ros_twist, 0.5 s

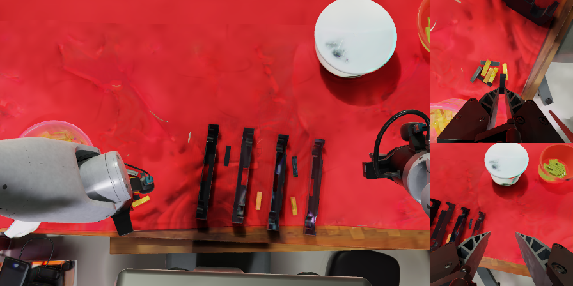R 261 -283 163, 33 5 -94, 15 -99 0, 43. L 172 200 43, -1 0 -100, -93 -36 1, 9. Camera 98 14 1086, 19 1 -98, 4 -100 0

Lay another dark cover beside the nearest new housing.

right_twist: {linear: {x: 0.000, y: 0.000, z: 0.000}, angular: {x: 0.00, y: 0.00, z: 0.00}}
right_gripper: {position: 0.044}
left_twist: {linear: {x: 0.050, y: -0.075, z: 0.025}, angular: {x: 0.09, y: 0.10, z: 0.76}}
left_gripper: {position: 0.004}
